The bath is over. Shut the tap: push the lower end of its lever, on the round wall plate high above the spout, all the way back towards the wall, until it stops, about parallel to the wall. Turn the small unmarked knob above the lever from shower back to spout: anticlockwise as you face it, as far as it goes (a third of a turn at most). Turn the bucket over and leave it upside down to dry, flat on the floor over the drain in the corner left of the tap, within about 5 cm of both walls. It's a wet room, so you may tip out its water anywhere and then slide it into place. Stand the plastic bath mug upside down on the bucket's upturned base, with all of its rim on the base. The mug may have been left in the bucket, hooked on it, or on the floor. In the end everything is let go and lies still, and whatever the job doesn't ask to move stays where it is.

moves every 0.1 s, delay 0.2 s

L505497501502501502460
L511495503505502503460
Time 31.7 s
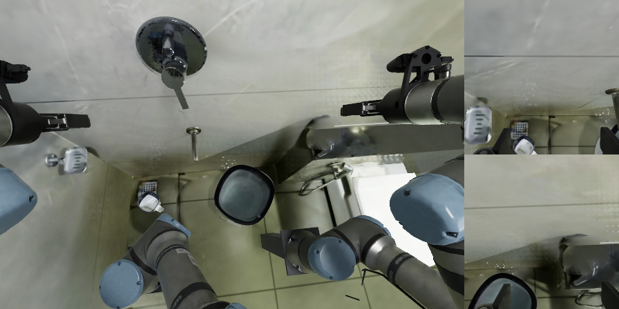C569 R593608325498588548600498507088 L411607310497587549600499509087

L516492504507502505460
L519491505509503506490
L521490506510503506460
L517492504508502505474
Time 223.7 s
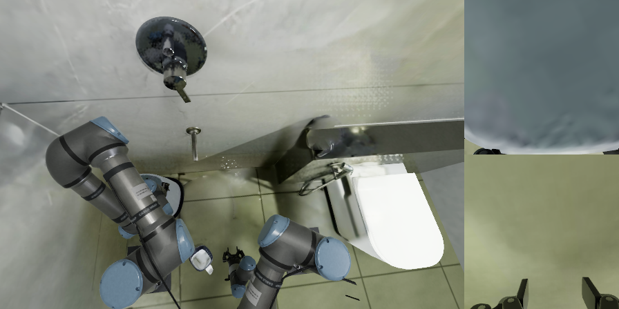C569 R522854217496584554400500492056 L419799292501600499520501598087

L493500503
L493500503
L493500503
L494499503
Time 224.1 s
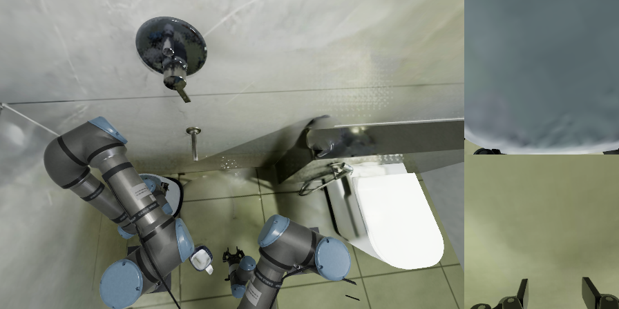C569 R522854217496584554400500492056 L418799292501600499520501598087

L495499502
L496499502
L497499502
L497499502
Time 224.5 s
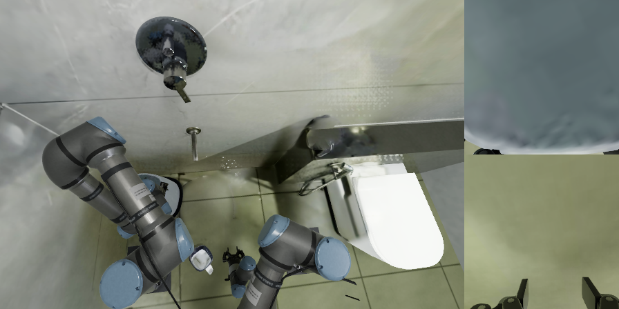C569 R522854217496584554400500492056 L417799292501600499520501598087

L498499502
L498499502
L498499502
L498499501
L498499501
L498499501
L498499501
L498499501
L498499501
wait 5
L502495500
L504489499
L506484499
L508480498
L508478498
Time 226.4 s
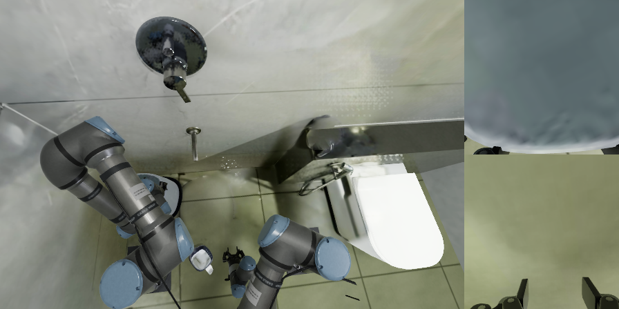C569 R522854217496584554400500492056 L417797293501600500520500598087

L508477498
L508477498
L508479498
L508478498
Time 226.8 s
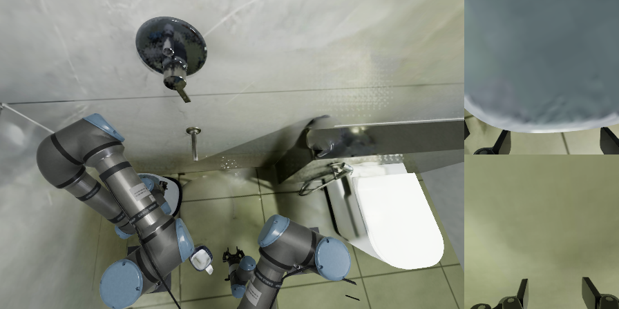C569 R522854217496584554400500492056 L418791293501600500520500598087

L507478497
L507477496499501500500
L507477496
L506477496498502500500
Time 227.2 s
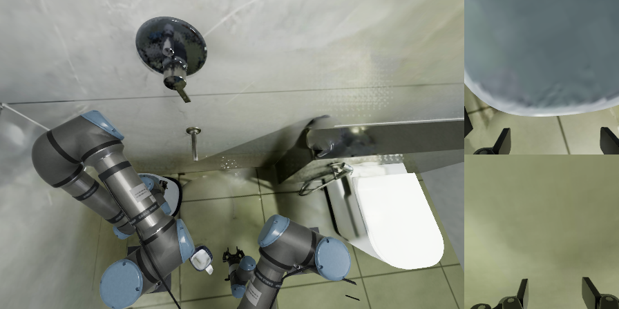C569 R522854217496584554400500492056 L420786292501600500520500598087

L506477496498502500500
L506476495498503499500
L506478496498502499500
L505478494498503499500
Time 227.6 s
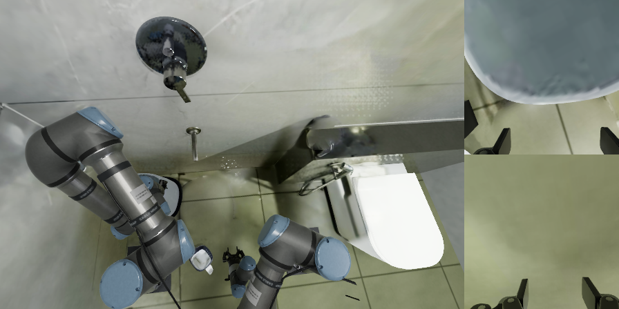C569 R522854217496584554400500492056 L421780291501600498522501598087

L505479494497504500500
L504478493496505500500
L504478492496506500500
L503477492495506500500
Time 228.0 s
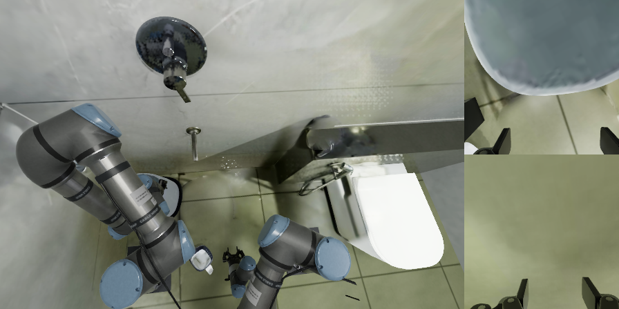C569 R522854217496584554400500492056 L422775290501600497524503597087

L503477491495506500500
L503476491495506500500
L503478492496505500500
L503479492496506500500
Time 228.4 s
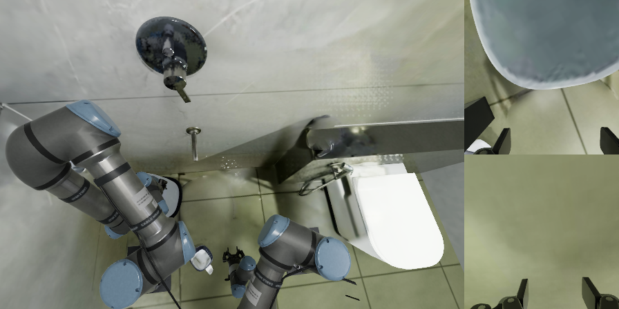C569 R522854217496584554400500492056 L422769289500600493529507595087

L503479492496506499500
L503478492495506499500
L503477491495506499500
L503477491495506500500
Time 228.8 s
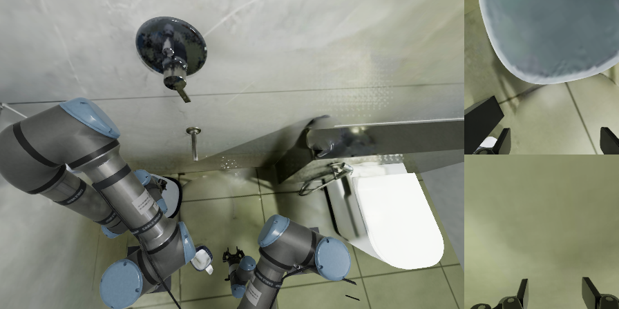C569 R522854217496584554400500492056 L423764287500599490533510594087

L503477491495506500500
L503477491495506500500
L502479492495506500500
L502479492495506500500
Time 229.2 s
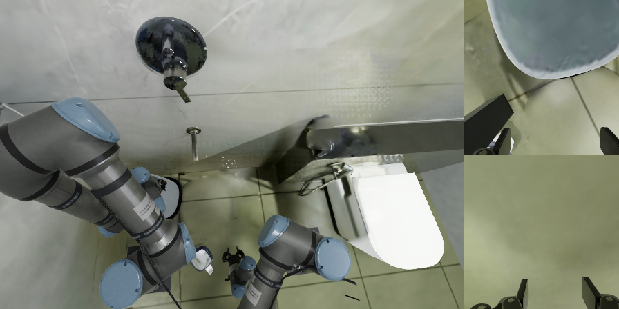C569 R522854217496584554400500492056 L423758285499599486538514592087

L501478492495506500500
L501478491496507499500
L500477491496507499500
L500477491496507499500
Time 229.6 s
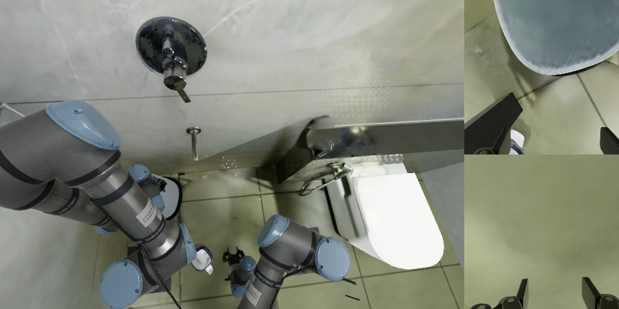C569 R522854217496584554400500492056 L423753283498598482542517589087

L500477491495507499500
L500476491495507500500
L500479492496506500500
L499479492496507500500
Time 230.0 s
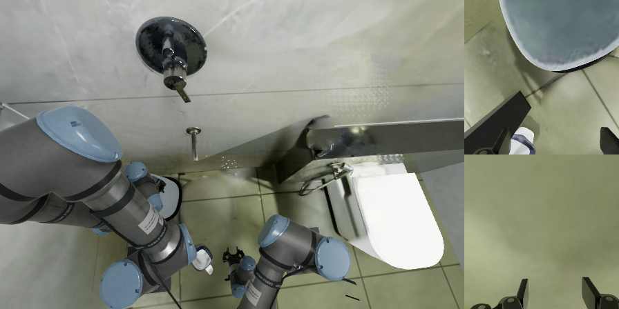C569 R522854217496584554400500492056 L423747281498598479547520586087

L498479492496507499500
L497478491496508499500
L496478491496508499500
L495477491496508499500
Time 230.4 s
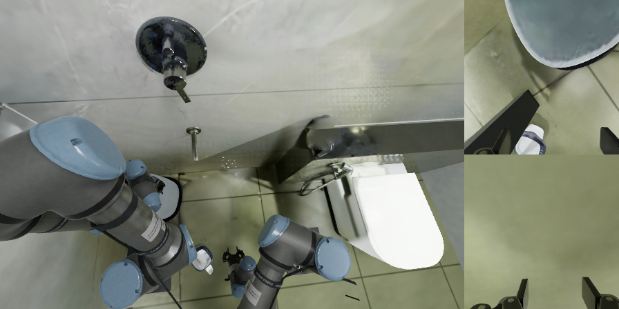C569 R522854217496584554400500492056 L422742280497597476552522582087

L494477491496508499500
L494477492496509499500
L495482494497507499500
L494483494497507499500
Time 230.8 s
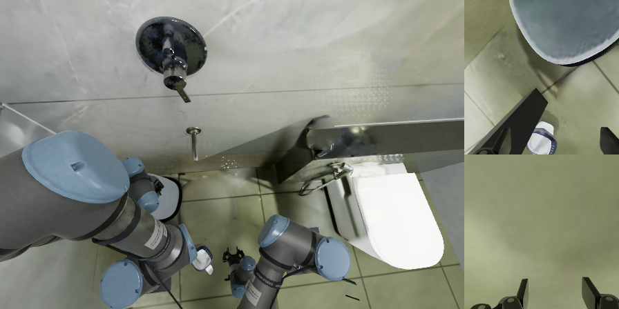C569 R522854217496584554400500492056 L421737277495596473558525578087

L492483494498507499500
L491482493498508498500
L490480493498509498500
L489480493498510498500
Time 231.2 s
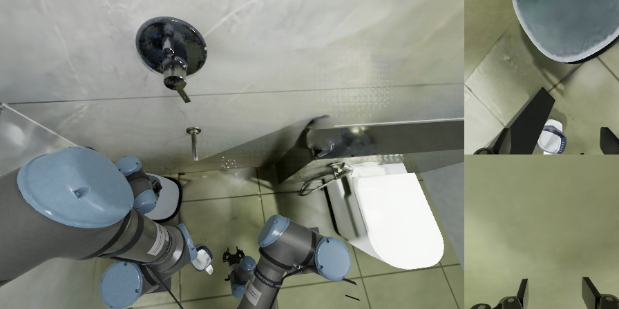C569 R522854217496584554400500492056 L419732276494596471563526573087

L489480493497510498500
L490482494498509498500
L488483494498509498500
L487483494498509498500
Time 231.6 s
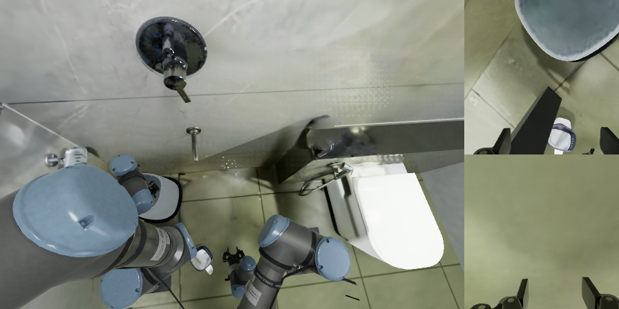C569 R522854217496584554400500492056 L416727275493595470569526568087

L485483494498509498500
L484483494499509498500
L484483494499510498500
L483483494499510497500
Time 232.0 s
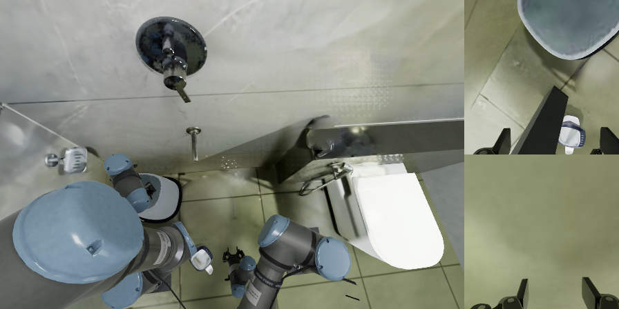C569 R522854217496584554400500492056 L413723273493595469574526562087

L487487495499508498500
L486487495499508498500
L485488496499508497500
L484487496499509497500
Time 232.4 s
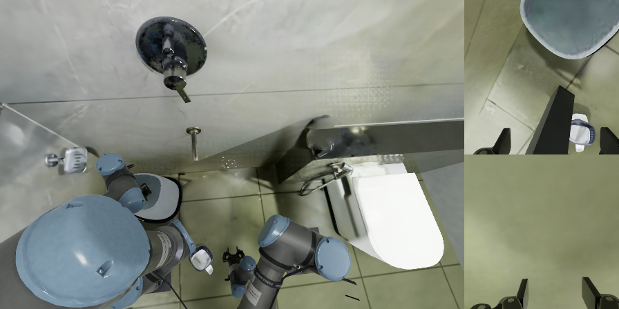C569 R522854217496584554400500492056 L409720272492595469579525556087

L482486495499510497500
L481486495500510497500
L481485495500510497500
L485489496500508498500
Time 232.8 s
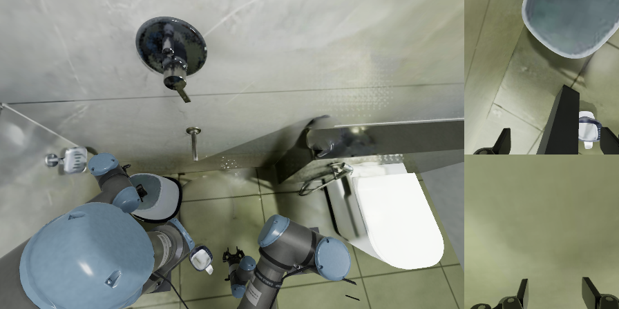C569 R522854217496584554400500492056 L405716271492595469584523549087

L485489496500508497500
L485489495500509497500
L483488495500509497500
L482487494500510497500
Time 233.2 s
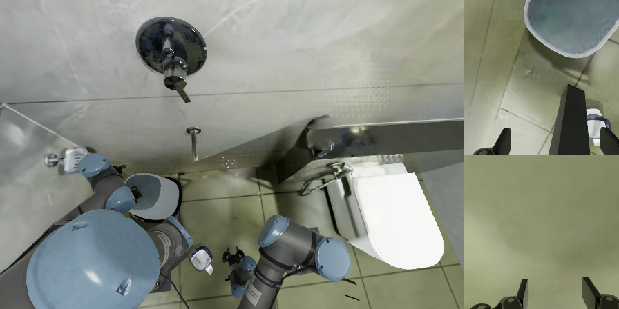C569 R522854217496584554400500492056 L401713270492595470588521543087

L481487494500510497500
L481487494500510497500
L481489492501510497500
L481491489502511496500
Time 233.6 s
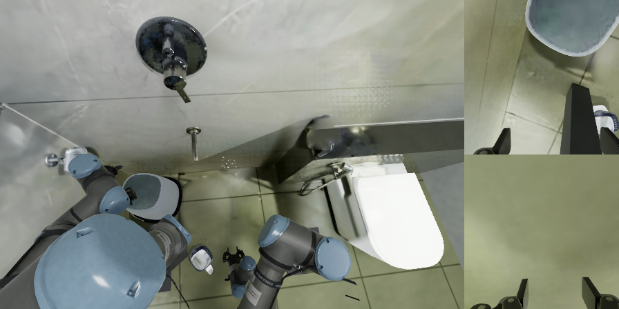C569 R522854217496584554400500492056 L397710269491595471591519536087

L482494487504511496500
L482495485505511496500
L482497485505511496500
L487498488504508497500
